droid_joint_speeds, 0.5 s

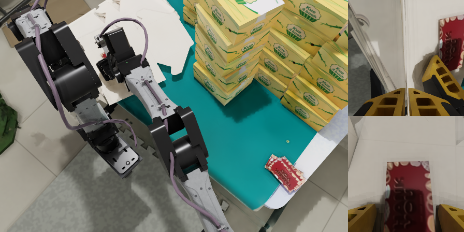R joints 73 152 132 -27 -4 -6, 187 409 48, 13 67 -73, 98 -18 1, 60. L joints 79 83 52 -62 20 8, 95 431 90, 32 -11 -94, 90 -28 34, 1. Camera -65 -103 879, 28 28 -92, 70 -71 0

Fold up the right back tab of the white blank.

[-0.07, -0.78, -1.34, 0.67, -0.04, 0.83, 0.45, -0.04, -0.02, 0.01, 0.00, -0.09, -0.10, 1.00]
